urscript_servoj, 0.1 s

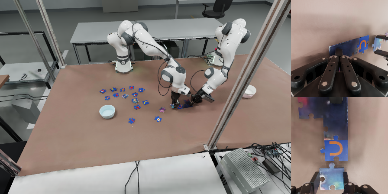R joints 15 51 22 -84 -21 130 -52, 592 -136 25, -2 1 -100, 99 10 -2, 44. L joints -20 56 -22 -87 -29 157 -6, 588 8 16, 1 -56 -83, 1 -83 56, 0. Camera 1492 -486 987, -73 9 -68, 12 99 0
servoj([0.2609, 0.8909, 0.3909, -1.4724, -0.3670, 2.2744, -0.9004]) # right
rq_move(126) # right
servoj([-0.3539, 0.9734, -0.3791, -1.5186, -0.4998, 2.7358, -0.1067]) # left
rq_move(255) # left

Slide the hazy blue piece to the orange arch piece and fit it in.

servoj([0.2812, 0.9097, 0.3847, -1.4368, -0.3833, 2.2726, -0.8736]) # right
rq_move(243) # right
servoj([-0.3553, 0.9887, -0.3811, -1.5062, -0.5002, 2.7365, -0.1043]) # left
